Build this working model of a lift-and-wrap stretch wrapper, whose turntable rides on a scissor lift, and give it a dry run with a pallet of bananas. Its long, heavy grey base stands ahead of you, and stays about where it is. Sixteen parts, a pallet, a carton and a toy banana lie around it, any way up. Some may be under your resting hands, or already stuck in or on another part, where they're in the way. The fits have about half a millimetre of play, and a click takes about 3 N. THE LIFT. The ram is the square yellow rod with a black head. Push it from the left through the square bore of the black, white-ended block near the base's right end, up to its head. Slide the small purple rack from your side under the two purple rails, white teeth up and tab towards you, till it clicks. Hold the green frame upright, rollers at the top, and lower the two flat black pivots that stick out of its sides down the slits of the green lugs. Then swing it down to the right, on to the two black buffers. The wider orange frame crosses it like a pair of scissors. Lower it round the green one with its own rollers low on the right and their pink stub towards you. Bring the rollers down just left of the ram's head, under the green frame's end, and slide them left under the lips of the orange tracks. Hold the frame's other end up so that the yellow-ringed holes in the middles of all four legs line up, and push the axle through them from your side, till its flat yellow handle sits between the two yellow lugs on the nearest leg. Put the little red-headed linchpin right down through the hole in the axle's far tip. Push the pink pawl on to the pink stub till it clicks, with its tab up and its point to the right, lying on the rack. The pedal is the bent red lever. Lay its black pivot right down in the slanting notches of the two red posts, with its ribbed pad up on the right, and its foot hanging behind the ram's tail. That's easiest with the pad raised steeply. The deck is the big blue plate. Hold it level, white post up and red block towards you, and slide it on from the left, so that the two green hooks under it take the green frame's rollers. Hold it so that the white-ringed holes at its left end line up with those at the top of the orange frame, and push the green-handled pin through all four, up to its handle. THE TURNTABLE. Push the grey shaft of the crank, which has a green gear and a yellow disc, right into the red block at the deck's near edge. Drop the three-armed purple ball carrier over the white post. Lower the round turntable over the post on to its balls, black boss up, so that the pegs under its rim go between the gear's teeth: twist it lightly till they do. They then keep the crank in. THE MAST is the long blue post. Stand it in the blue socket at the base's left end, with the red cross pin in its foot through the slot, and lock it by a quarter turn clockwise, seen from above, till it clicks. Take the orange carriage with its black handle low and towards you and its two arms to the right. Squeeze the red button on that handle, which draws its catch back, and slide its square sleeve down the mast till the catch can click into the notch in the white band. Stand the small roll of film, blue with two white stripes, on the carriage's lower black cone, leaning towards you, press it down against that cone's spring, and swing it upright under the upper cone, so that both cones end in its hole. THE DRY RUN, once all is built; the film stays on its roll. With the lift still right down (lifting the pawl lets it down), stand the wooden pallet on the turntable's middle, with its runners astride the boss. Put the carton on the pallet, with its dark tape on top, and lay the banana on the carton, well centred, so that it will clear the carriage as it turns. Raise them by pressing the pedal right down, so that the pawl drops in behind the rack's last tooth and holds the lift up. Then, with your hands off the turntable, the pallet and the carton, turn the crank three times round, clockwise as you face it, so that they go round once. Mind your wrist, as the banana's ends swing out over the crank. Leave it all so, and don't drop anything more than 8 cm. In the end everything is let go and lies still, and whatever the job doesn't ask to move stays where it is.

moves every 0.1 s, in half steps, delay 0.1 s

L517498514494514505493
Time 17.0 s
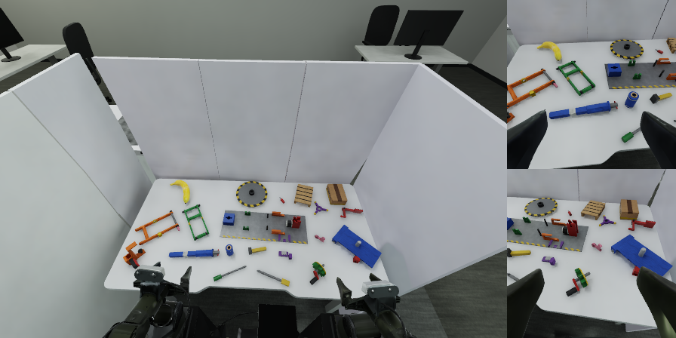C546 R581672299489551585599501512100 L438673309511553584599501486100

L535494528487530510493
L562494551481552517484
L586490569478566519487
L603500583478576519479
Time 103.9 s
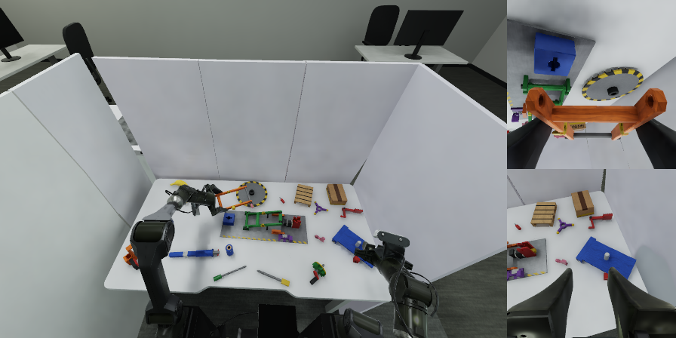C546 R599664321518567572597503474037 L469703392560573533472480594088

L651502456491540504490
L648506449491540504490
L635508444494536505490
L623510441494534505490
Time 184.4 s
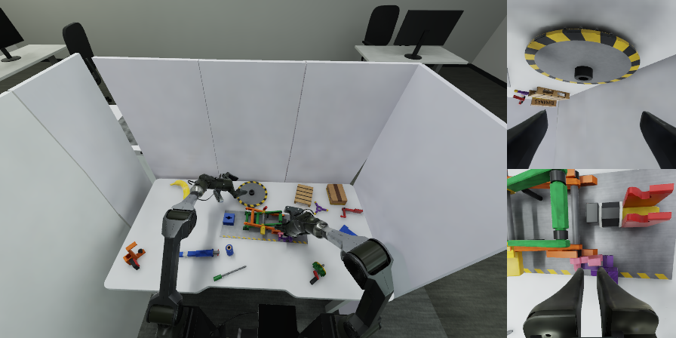C546 R540716358485595527598518492014 L485711422573557538453501588099

R507472492
R505486498
R504490498
R504490498
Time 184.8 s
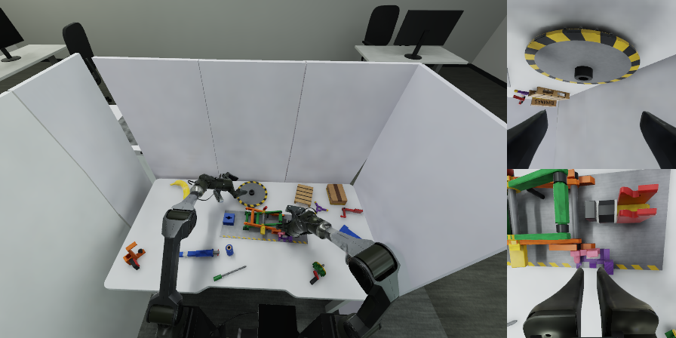C546 R541713357485595527598517492014 L485711422573557538453501588099

R502490499
R502492499
R503494501
R503496501
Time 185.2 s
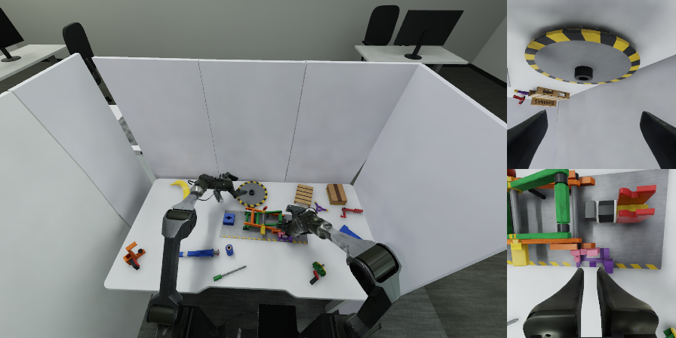C546 R541712357485595527598517492014 L485711422573557538453501588099

hold
hold
hold
hold
R499512512500502500513
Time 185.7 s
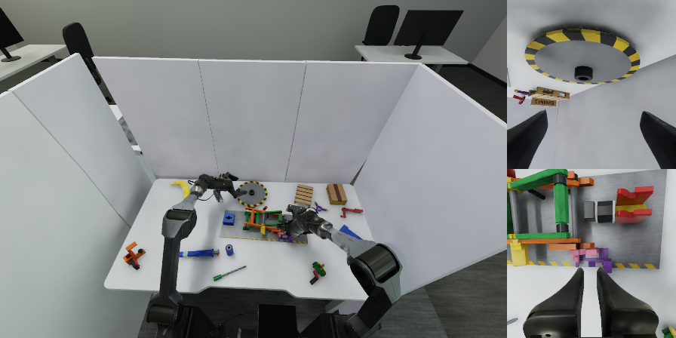C546 R541712357485595527598517492014 L485711422573557538453501588099

R498526521500502500513
R499524518500502500507
R497532519
R495532518
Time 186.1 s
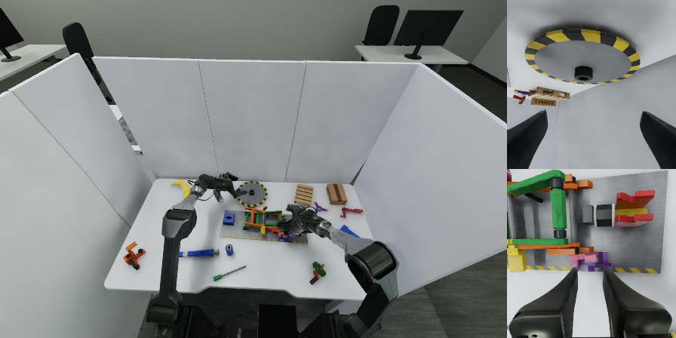C546 R542714359486595527598517491026 L485711422573557538453501588099

R494528516
R495528513
R496526511
R496526511
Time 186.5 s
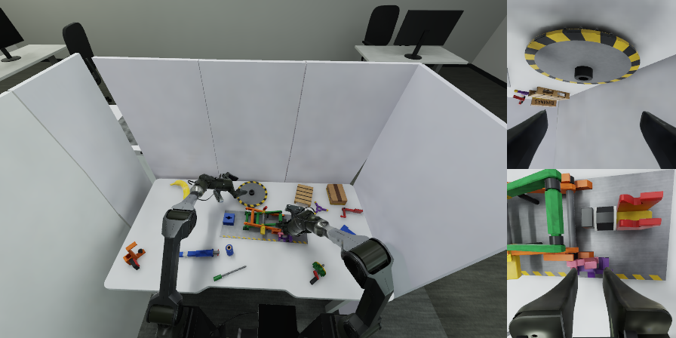C546 R541717360486595527598517491026 L485711422573557538453501588099

R496526511
R495526509
R495526509
R495522509
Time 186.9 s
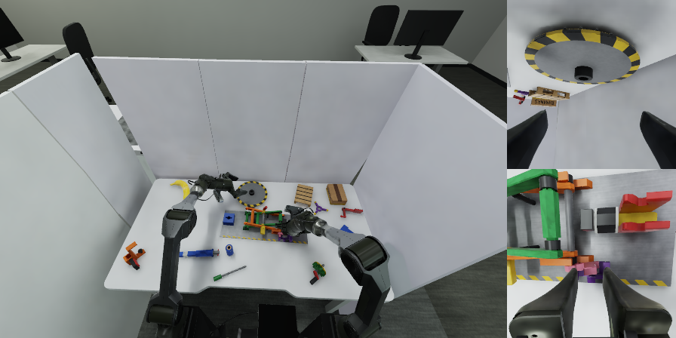C546 R541720361486595527598517491026 L485711422573557538453501588099

R496516506
R496512506
R498510505
R498510505
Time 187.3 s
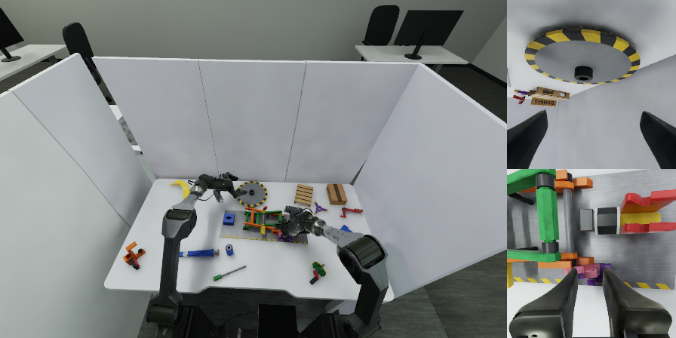C546 R541721361486595527598517491026 L485711422573557538453501588099

R497510503
R497508503
R499504503
hold
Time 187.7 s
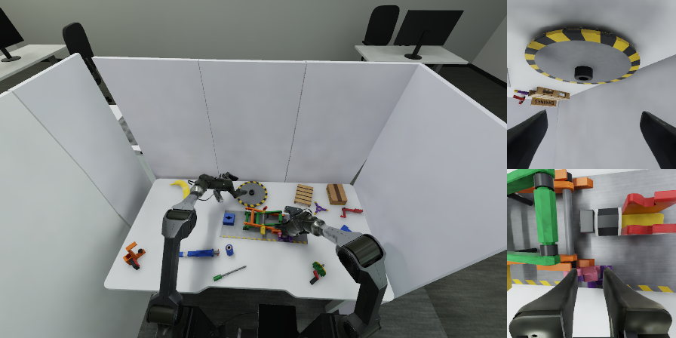C546 R540722362486595527598517491026 L485711422573557538453501588099

hold
hold
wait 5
R500500500500500500480
R500500500500500500480
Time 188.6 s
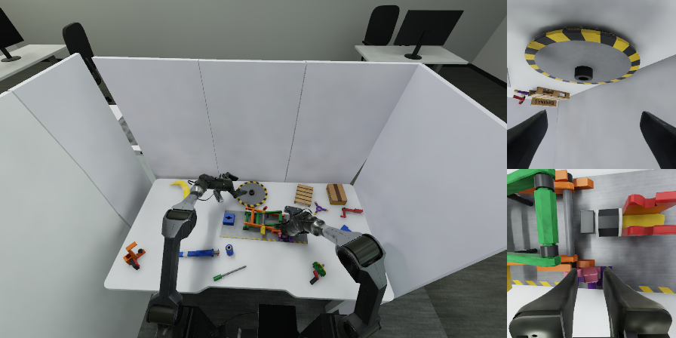C546 R540722362485595527598517491016 L485711422573557538453501588099

R500500500500500500492
R500500500500500500492
R500500500500500500492
hold
